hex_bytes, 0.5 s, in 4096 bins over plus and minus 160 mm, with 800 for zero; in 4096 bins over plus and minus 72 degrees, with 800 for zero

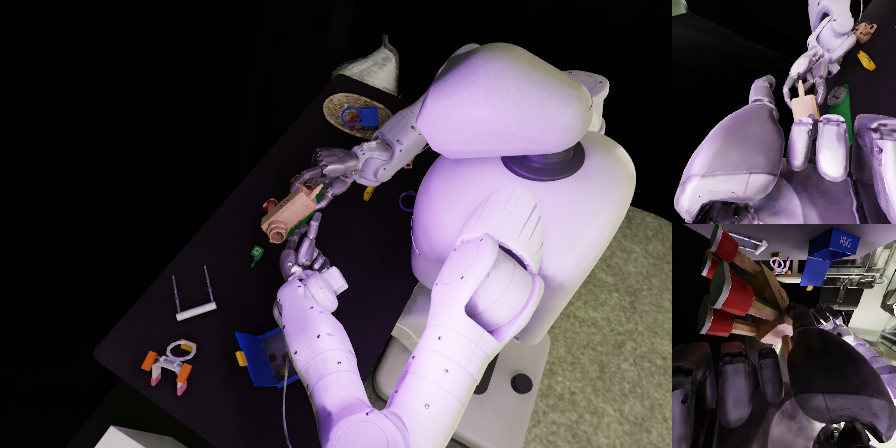R -73 854 579, -69 41 -59, 66 70 -28, 55, tips -55 -62 202, -53 -131 202, -25 -77 96, -5 -81 91, 14 -87 80. L -44 803 468, 42 -5 90, -32 92 21, 80, tips -53 50 200, -54 143 199, -22 72 103, -2 75 100, 16 82 87. Camera 1045, 0 86 51, 100 0 0

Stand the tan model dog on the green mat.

80080080080080080094180080080080080080080080080080080080080080080071F93D8736BE6284EE214800800800800800800800800800800800800800800800
